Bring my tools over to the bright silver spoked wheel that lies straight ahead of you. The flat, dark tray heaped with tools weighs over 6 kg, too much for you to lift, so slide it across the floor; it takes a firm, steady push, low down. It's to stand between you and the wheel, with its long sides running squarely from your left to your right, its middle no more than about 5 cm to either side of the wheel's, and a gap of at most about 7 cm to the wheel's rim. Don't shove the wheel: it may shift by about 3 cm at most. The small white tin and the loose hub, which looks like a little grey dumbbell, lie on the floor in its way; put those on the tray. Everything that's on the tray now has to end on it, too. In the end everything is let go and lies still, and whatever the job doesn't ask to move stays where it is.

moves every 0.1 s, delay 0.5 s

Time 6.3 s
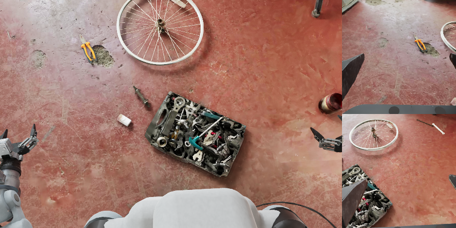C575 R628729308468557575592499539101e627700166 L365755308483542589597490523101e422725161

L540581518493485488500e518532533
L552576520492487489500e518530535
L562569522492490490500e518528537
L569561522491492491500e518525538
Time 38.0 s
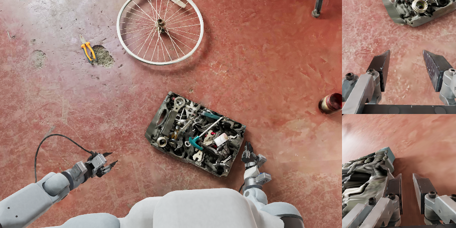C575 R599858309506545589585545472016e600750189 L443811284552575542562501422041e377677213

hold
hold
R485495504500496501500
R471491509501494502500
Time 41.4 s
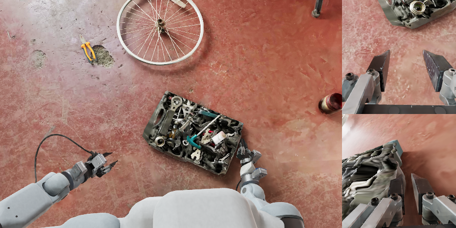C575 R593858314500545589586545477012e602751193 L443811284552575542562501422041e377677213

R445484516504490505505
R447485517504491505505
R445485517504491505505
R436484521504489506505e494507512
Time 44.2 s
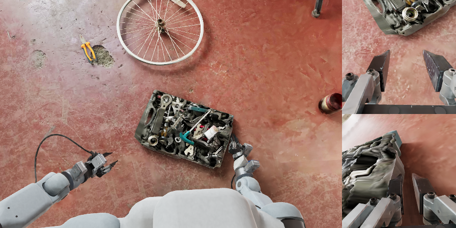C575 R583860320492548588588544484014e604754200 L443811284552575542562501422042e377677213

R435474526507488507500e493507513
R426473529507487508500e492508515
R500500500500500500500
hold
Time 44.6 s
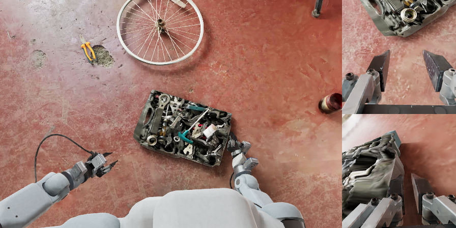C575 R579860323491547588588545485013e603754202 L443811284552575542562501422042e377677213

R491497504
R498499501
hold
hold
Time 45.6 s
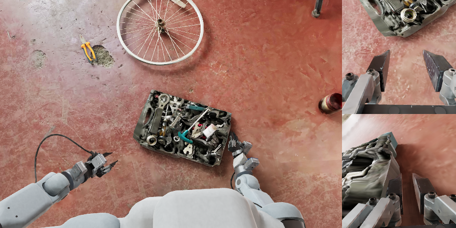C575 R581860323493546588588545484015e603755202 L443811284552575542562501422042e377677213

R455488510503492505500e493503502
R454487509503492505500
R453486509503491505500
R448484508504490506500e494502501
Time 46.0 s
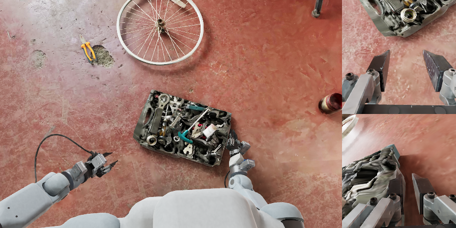C575 R580857325500541591586546479014e598757201 L443811284552575542562501422042e377677213

R450484508504491505500
R449484509504491505500
R448484509504491506505
R447483509504491506505
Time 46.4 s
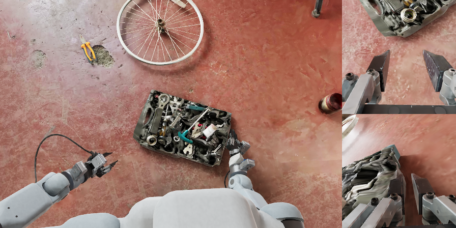C575 R580857325500541591586546479012e598757201 L443811284552575542562501422042e377677213

R445483510504491506505
R443482511505490506505
R435481514505489507500e491505506
R439483514504490506500
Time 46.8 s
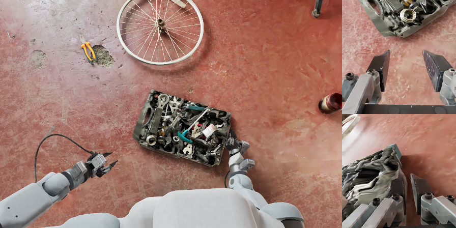C575 R579857326499541591587546480010e598756201 L443811284552575542562501422042e377677213

R438482514505489506505e492505506
R441483514504489506500
R434482515505488506500e491506508
R438484515504489506500
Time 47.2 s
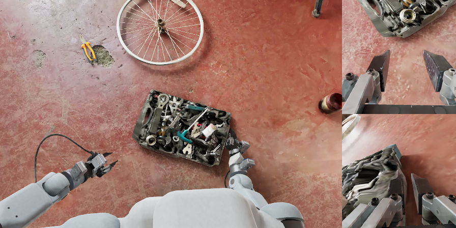C575 R579857326498541591587546481012e598756202 L443811284552575542562501422042e377677213

R432482516504488507500e492506509
R431481515504487507500e492505508
R423480518505486507500e491506510
R500500500500500500500
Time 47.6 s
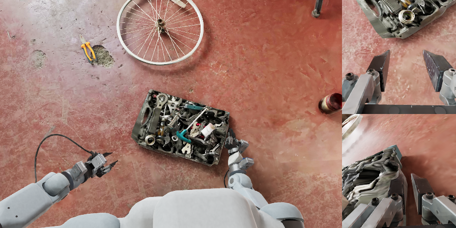C575 R578857327498541591587547482012e598757202 L443811284552575542562501422042e377677213

R500500500500500500500
R509499499
R516502496
R503501499
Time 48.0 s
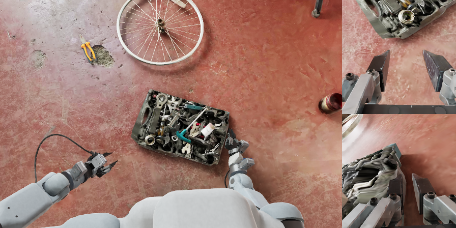C575 R578857326496541591587546483014e599756202 L443811284552575542562501422042e377677213

R502501499
R502501499
R501501505502504500500e497503507
R499499518505512501500e490511523
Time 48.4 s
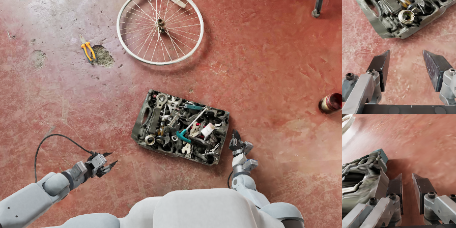C575 R584858325501542591587544479015e600756202 L443811284552575542562501422042e377677213

R495499526507517501500e485515535
R493498521506513501500e486512532
R496501509502505500500e494505515
R500503500
R501502499
hold
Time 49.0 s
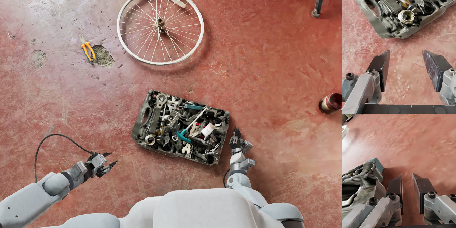C575 R586857329513537592584546470015e598758206 L443811284552575542562501422042e377677213

hold
hold
R484496502501498501500
R470493505501496502500
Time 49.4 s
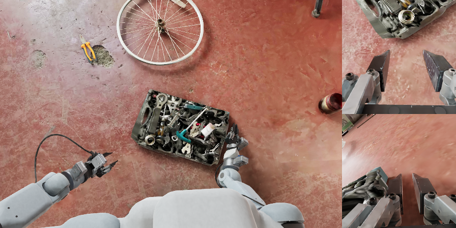C575 R585857333520534592581547465015e595761213 L443811284552575542562501422042e377677213

R468493508501496502500
R464492510502494503500e484504495
R456489512503492504500e481504494
R454488511503492505500
R451488511503491505500
R445486512504489505500e493502501
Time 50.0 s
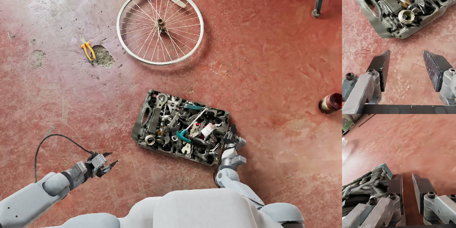C575 R582857333520534592581547465014e594761213 L443811284552575542562501422042e377677213

R447486512504489505500
R445485512504489505500
R439483513504487505500e493502500
R441483513504488505500
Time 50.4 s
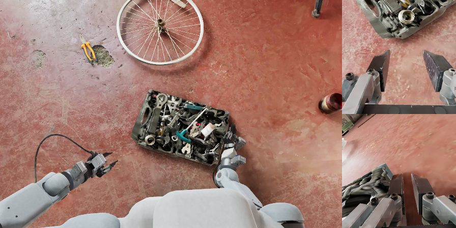C575 R582857333520534592581547465012e591761211 L443811284552575542562501422042e377677213

R435481514505487505500e491502501
R438482513505488505500
R432480514505487505500e489503500
R438482513505488505500
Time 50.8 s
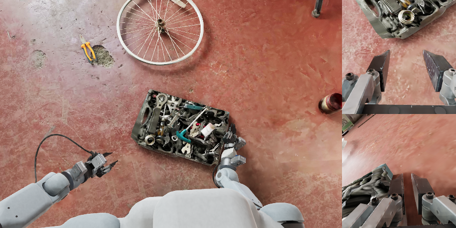C575 R582857333520534592580548465011e591761211 L443811284552575542562501422042e377677213

R432481514505487505500e488503500
R437483514504489505500e485504499
R439484514504490506500
R431482516504488506500e482504500
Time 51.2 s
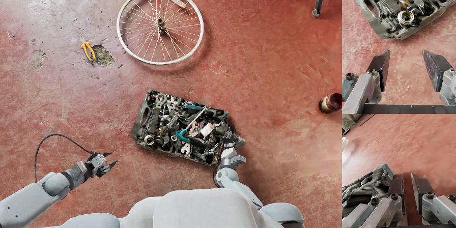C575 R581857333518534592581548466012e592761211 L443811284552575542562501422042e377677213

R435484516504489505500e481505500
R437484514504489505500
R428483516504487505500e480505499
R435484515504488505500e480505499
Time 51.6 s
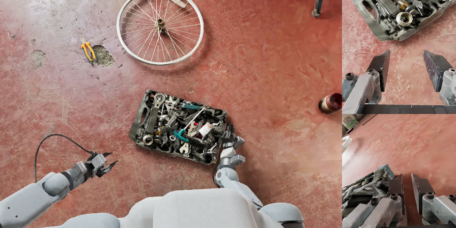C575 R579856334517534593581548468013e592761212 L443811284552575542562501422042e377677213

R431484515504487505500e479505499
R436486514503489506500
R429485515504487506500e484504503
R432485514503488506500e484504502
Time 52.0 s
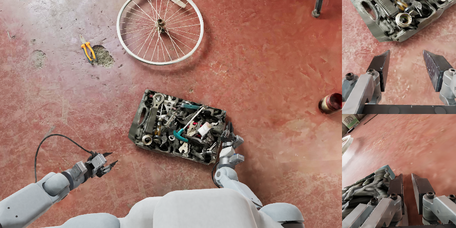C575 R578856335516534593582548468012e591761212 L443811284552575542562501422042e377677213

R424484515504486506500e482504502
R425486514503487506500e483504503
R423487514503486506500e482504503
R434488513503490507500
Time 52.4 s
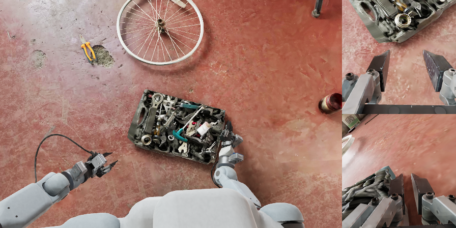C575 R577855336516533593582548469012e590762212 L443811284552575542562501422042e377677213

R409488517503484508500e479506506
R434489514502489506500e482505505
R432495512501487505500e484504505
R442495510500489504500
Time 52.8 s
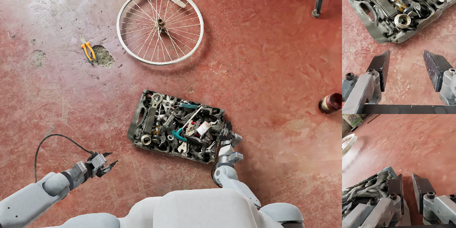C575 R578855337516533593583547469014e589762211 L443811284552575542562501422042e377677213

R442496508500489504500e489503506
R447495508501490504500
R446494507501490504500
R444494508501490504500
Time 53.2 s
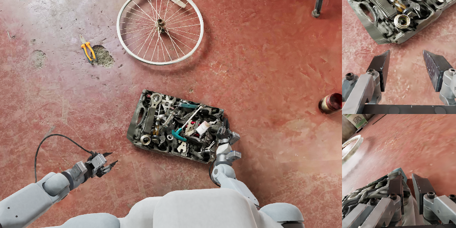C575 R571852340512531594582550473015e588762212 L443811284552575542562501422042e377677213

R435495512501488504500e488504510
R430495513501487505500e487504511
R426496513500487505500e485505512
R421496513500486505500e485505512
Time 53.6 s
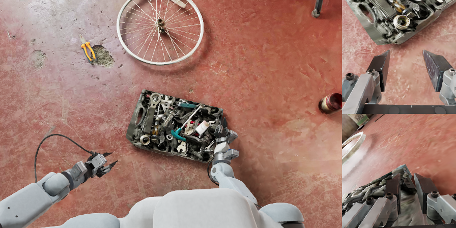C575 R569853341510532594583550474018e587763213 L443811284552575542562501422042e377677213

R429493512501487505500e487504510
R425497514500487505500e485505513
R435495512501490505500
R419498512500486506500e484505513
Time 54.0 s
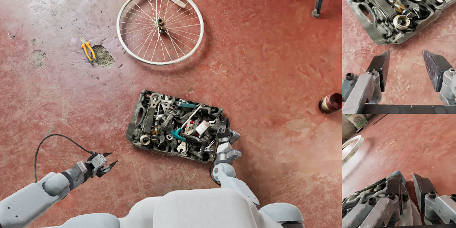C575 R570852341511531594583550474016e588762213 L443811284552575542562501422042e377677213

R437494510501489505500
R418497513500485506500e485505513
R422495512500487506500e486504511
R429493510501488505500e488504509
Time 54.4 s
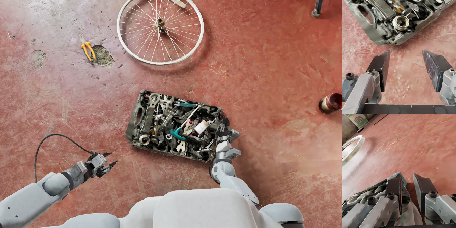C575 R569852342510531595583549475016e588763214 L443811284552575542562501422042e377677213

R436494508501489505500
R404496515501483507500e481506515
R427491511501487505500
R421496509500485505500e487504510
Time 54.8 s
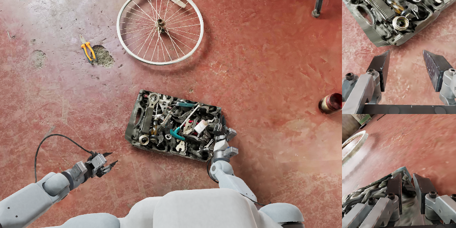C575 R567852343509531595584549476017e587763215 L443811284552575542562501422042e377677213

R428493509501486505500e488504509
R437493509501489505500
R405494513501483507500e482505514
R419491512502486506500e486504511
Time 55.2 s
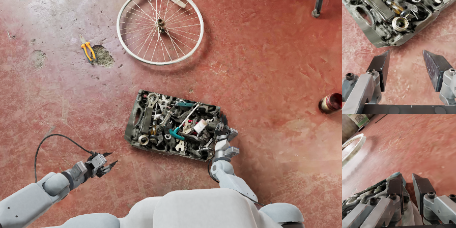C575 R568852344510531594583550475015e588763215 L443811284552575542562501422042e377677213

R427492510501487505500e487504510
R428492509501487505500e487504509
R427492509502487505500e486504509
R434493511501491505500
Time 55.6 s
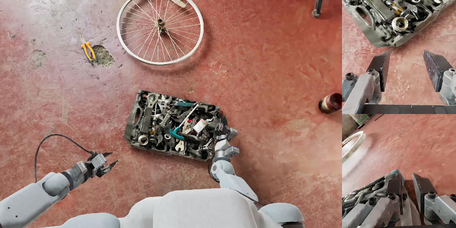C575 R569853343510532594584549475015e588763215 L443811284552575542562501422042e377677213

R425496508501487505500e484504511
R439493508501490505500
R413495512501485507500e481505514
R425494509501487506500e485504510
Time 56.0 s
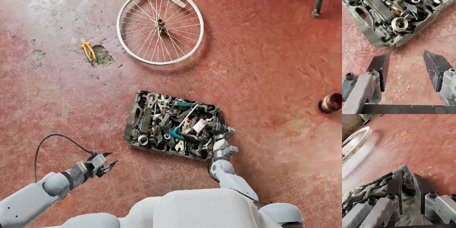C575 R565852345506532595584549478017e589763216 L443811284552575542562501422042e377677213

R427499506500487505500e485504511
R436496507500490505500
R406500510499484507500e479506516
R434493510501489505500
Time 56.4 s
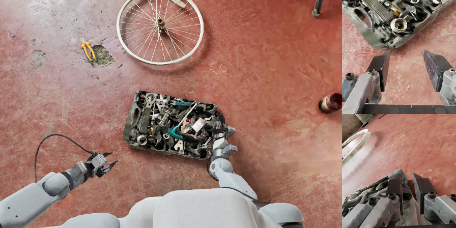C575 R565851346507531595584549478016e588763217 L443811284552575542562501422042e377677213

R406496514501484507500e479506517
R416493511501486506500e482505513
R500500500500500500500
R500500500500500500500
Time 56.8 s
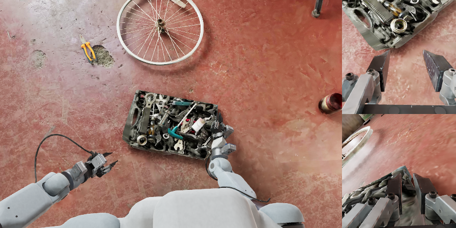C575 R565852346507532595584549478017e588763218 L443811284552575542562501422042e377677213

R509496499
R522500496500503498500
hold
hold
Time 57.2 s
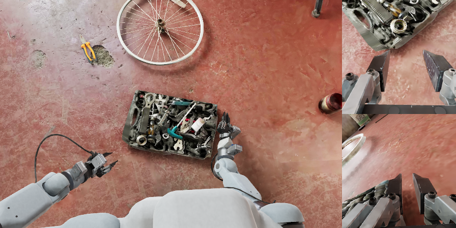C575 R571851346509531595585548477015e591762217 L443811284552575542562501422042e377677213

hold
hold
R500479499
R500458499
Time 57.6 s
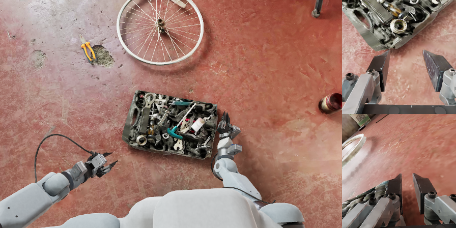C575 R572851346509531595585548476015e591762216 L443811284552575542562501422042e377677213

R498443503
R496441504
R497463503e508493485
R498485502e499498492
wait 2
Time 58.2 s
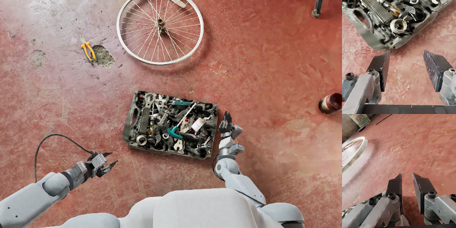C575 R573841345510532594585547475015e596760212 L443811284552575542562501422042e377677213

hold
hold
R492500500500497500500e502500501
R470501499501490500500e505499505
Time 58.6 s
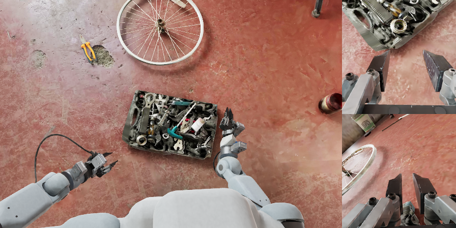C575 R572830346509531595584548476015e600757207 L443811284552575542562501422042e377677213

R442503494502480499500e510499510
R419507483503471498500e513498514
R407512467503465499500e516497517
R405517448501462499500e518496519
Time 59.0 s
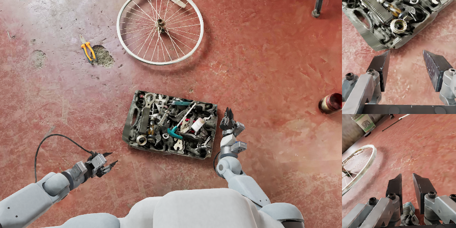C575 R571830346509531595585548477015e600757207 L443811284552575542562501422042e377677213

R413522430500460499500e519494519
R426524416499461499500e518494519
R447525411497465499500e517493517
R464522416497469499500e515493515
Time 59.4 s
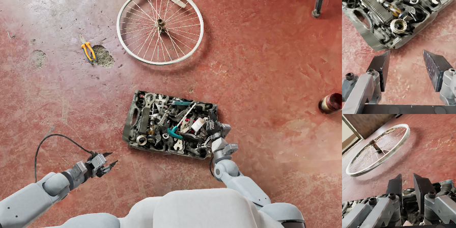C575 R544830341477526594587548508015e604757211 L443811284552575542562501422042e377677213

R481518433497477499500e511495512
R493512460498487499500e507497507
R499506485499495499500e503499503
R501502498
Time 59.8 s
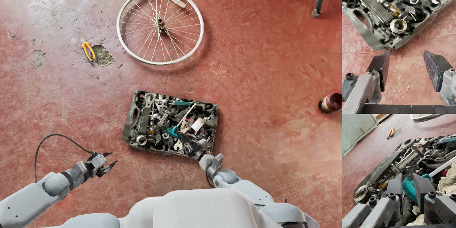C575 R509837310430526567569548554015e611754218 L443811284552575542562501422042e377677213

R502501501
hold
hold
hold
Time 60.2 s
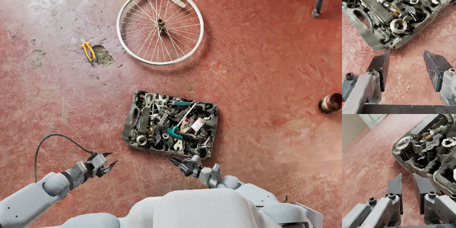C575 R501843287414528543552550570015e615753222 L443811284552575542562501422042e377677213

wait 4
R500512500
R500522501500499500500
R501524501
R503515502
R502513501
R499512501500499500500
R499512501
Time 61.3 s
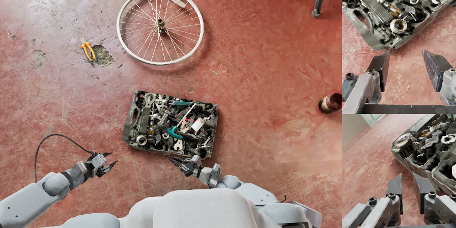C575 R501846286414528542551550570015e614754223 L443811284552575542562501422042e377677213

R501507502e493503501 Le500500500
R500506500e493503499
R500506500
R499506500
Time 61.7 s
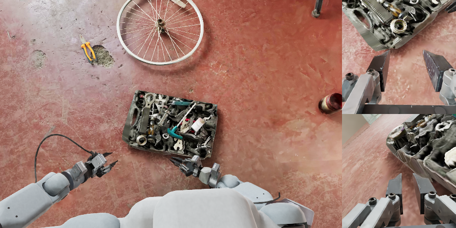C575 R502852287414529542550550571015e609756224 L443811284552575542562501422042e377677213

R500506501
R500503502e497502504 Le500500500
R500502501
R499503501
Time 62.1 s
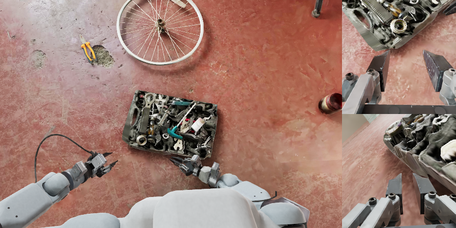C575 R502855287413529541550549571015e606758225 L443811284552575542562501422042e377677213

R500505501
R499503500
hold
hold
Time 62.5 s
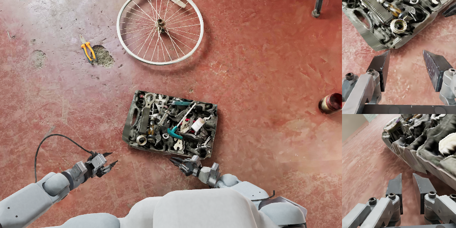C575 R502857287413529541550550571015e604758226 L443811284552575542562501422042e377677213

hold
hold
hold
hold
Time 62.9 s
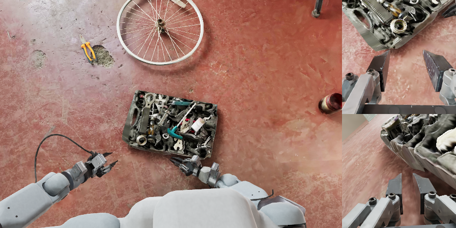C575 R502858287414529541550549571015e603759227 L443811284552575542562501422042e377677213

hold
R506497514501504501500
R510495529502509501500
R509496529503509500500
R511494534503509500500
R514492542504509499500
R516491545504509499500e496501499
R517489547504510499500e496502498
R518488549504511500500
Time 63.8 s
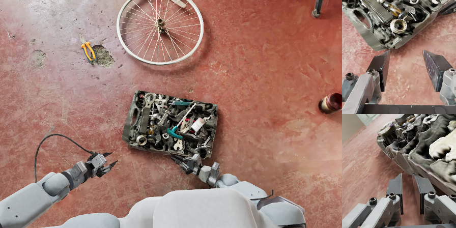C575 R503858290415527545553550569014e603759226 L443811284552575542562501422042e377677213

R519487551505510500500
R521486553506510500500
R522486555506511500500
R523485558506511500500
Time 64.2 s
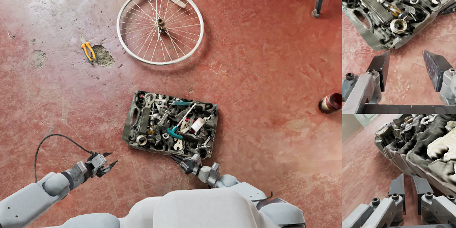C575 R503858291416528547554549568011e602760225 L443811284552575542562501422042e377677213

R524484559506512500505e497501502
R524484559507511499505e497501502
R524483557506510500505
R525482563507509500500e500501509
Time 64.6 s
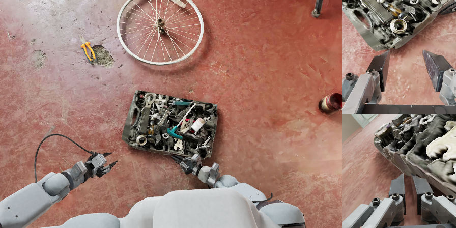C575 R503858291416528547555550567010e601760223 L443811284552575542562501422042e377677213

R524483560507508500500e499501510
R523483561507509500500
R525481568507510500500e499501512
R523483562506509499500
